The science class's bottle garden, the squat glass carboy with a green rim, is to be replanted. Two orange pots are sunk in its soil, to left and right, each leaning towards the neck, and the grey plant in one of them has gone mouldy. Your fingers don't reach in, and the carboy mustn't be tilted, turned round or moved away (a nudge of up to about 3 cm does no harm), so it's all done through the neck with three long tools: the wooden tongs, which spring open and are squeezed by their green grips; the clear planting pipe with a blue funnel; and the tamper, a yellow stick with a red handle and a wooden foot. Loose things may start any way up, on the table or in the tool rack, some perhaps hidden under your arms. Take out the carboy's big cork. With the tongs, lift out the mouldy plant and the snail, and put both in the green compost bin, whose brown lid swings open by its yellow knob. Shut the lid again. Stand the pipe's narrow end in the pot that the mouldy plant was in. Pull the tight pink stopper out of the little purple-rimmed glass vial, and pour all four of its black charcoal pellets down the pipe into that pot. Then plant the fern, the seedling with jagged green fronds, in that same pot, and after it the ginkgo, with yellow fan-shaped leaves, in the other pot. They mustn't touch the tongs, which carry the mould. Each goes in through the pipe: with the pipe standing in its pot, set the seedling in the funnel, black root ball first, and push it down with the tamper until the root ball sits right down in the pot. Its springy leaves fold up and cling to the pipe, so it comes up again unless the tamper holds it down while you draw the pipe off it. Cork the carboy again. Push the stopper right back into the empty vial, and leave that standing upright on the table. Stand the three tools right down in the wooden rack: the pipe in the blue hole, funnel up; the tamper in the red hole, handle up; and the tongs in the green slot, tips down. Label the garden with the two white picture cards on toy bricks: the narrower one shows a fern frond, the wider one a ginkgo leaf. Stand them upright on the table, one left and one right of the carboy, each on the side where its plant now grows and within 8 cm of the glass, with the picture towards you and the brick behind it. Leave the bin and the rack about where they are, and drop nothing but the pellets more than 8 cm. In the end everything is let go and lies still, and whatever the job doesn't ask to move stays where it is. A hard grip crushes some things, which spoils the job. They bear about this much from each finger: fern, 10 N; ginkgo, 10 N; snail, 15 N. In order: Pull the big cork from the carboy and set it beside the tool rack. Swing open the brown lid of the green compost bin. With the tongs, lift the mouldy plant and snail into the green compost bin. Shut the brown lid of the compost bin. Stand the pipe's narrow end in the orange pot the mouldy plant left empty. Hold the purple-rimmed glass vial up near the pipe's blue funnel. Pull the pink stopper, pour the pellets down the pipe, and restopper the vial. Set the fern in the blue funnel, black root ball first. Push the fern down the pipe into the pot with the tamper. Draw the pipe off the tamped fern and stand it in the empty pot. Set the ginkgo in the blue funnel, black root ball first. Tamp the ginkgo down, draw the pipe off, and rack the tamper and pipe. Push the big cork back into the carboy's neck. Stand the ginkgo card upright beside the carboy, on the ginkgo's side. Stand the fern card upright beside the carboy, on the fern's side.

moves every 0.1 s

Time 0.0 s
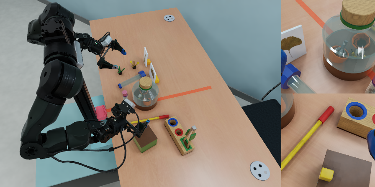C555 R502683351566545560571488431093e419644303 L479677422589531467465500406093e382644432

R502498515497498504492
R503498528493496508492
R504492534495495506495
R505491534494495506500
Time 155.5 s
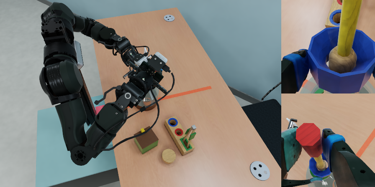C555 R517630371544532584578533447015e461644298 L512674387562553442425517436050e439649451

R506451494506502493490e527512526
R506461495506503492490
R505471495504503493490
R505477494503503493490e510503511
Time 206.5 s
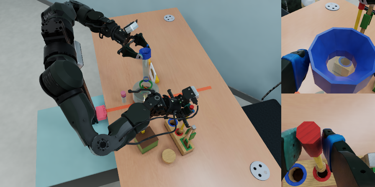C555 R552668348576559527534500406016e474634299 L508649404580521444445490417052e423635463

R489514494499501503490
R491514495499501504490
R492513496498501505490
R493514496498501505490
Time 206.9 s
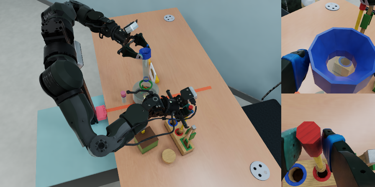C555 R552668348577558527533500406016e473634298 L508649404580521444445490417052e423635463

R493514496498501505490
R493513495498500505490
R493513496498500505490
R493513496498501505490
R494512496498501505490
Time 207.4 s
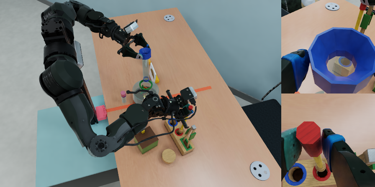C555 R552668348577558527533500406016e473634298 L508649404580521444445490417052e423635463

R494512497499500504490
R494512497499500504490
R494512497498500504490
R494512497498501505490
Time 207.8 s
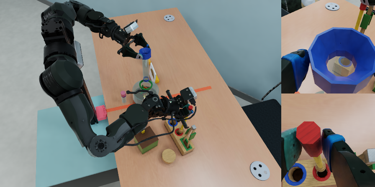C555 R552668348577558527534500406015e473634298 L508649404580521444445490417052e423635463

R494512497498501505490
R494512496498501504490
R494512496498500504490
R494512497498500504490
R494512497499500504490
R494501497499500505490
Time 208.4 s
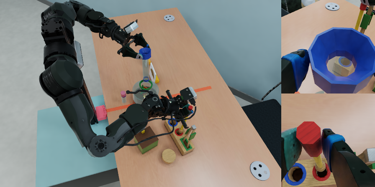C555 R551668348577558527533500406015e473634298 L508649404580521444445490417052e423635463

R494489497499500505490
R497488498499500503490
R502487501
R509485504500500499490
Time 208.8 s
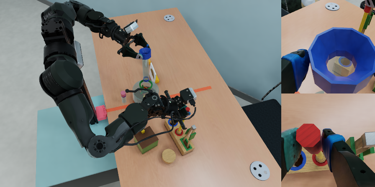C555 R548668346571566525533500406016e473632297 L508649404580521444445490417052e423635463

R512485504499500501490
R520483507498500506490
R525481509497500508490
R526480509498500506490
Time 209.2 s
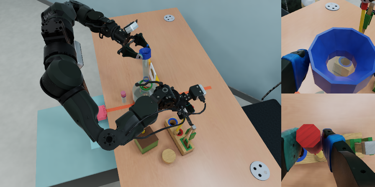C555 R553667348560577521532500405016e480632303 L508649404580521444445490417052e423635463

R524480507499500503490
R520484505499500502490
R518484505500500501490
R514486504
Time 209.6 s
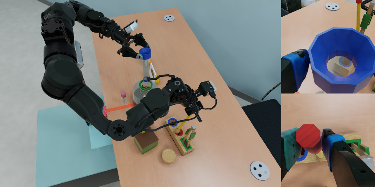C555 R557665349553583519532501405016e486630309 L508649404580521444445490417052e423635463

R511487504501500496490
R509490504501499496490
R509493505501499496490
R510494504501500496490
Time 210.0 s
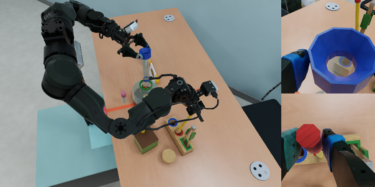C555 R558666349553583518532500405016e487630310 L508649404580521444445490417052e423635463

R510495505501499496490
R510495505502499496490
R509493504502499496490
R507491504502500496490
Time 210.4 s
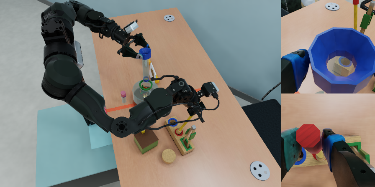C555 R559668349552583518532500405016e488631311 L508649404580521444445490417052e423635463

R507490504501500495490
R507489505501499495490
R506489505502499496490
R506489505502499496490
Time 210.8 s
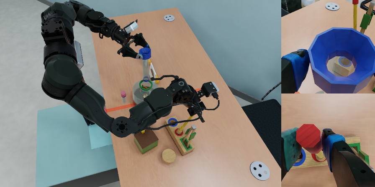C555 R560668349553583518532500405016e488631311 L508649404580521444445490417052e423635463

R505491503501499497490
R504493503
R502496502
R501498500
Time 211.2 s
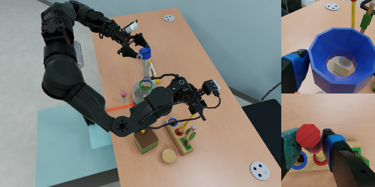C555 R561666350554582519533500405016e488630311 L508649404580521444445490417052e423635463

hold
hold
R495498498
R491495496
R488495494
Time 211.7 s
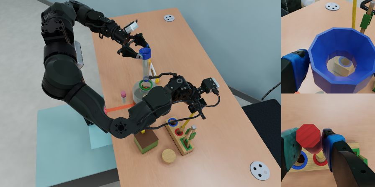C555 R560663350556580519533499406016e487630310 L508649404580521444445490417052e423635463

R486498493
R493505497
R501511500
R504516501
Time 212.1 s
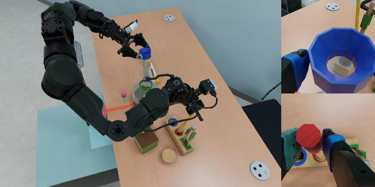C555 R558664349556580520533500406016e486630308 L508649404580521444445490417052e423635463

R504518502
R503517501
R502515500
R502513500
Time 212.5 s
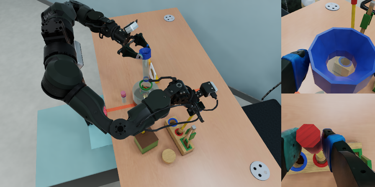C555 R560668350556580520533501406016e487632310 L508649404580521444445490417052e423635463

R502513500
R492511497501500496490
R483509494502501493490
R478510492502500493490
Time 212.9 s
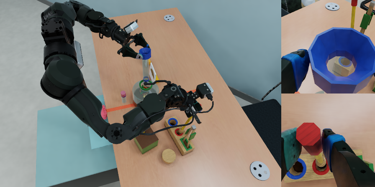C555 R559669350563575522533500406016e484633307 L508649404580521444445490417052e423635463

R484510495
R485511495500500500490
R485512494500501500490
R484513494500500499490
